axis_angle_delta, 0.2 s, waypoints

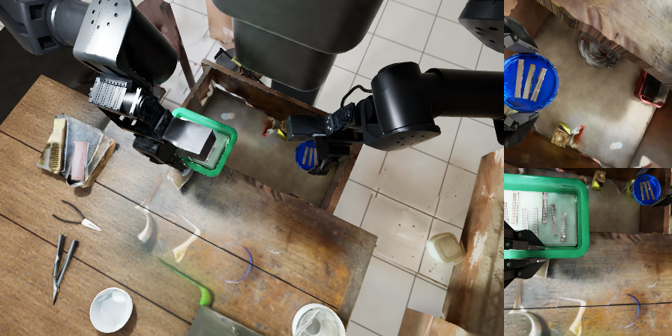R 222 -122 101, 1 23 -97, 100 1 1, 11. L 52 128 -2, 14 -26 -95, -88 -48 0, 80. Camera 340 100 691, -27 -13 -96, -43 90 0

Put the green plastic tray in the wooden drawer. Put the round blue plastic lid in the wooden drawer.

right position: -7.1 -1.4 -0.2; rotation: 0.08 0.57 -0.82 1.3; gripper: 0.0
left position: -0.5 0.2 -6.6; rotation: 0.95 0.28 -0.15 0.5; gripper: 6.0
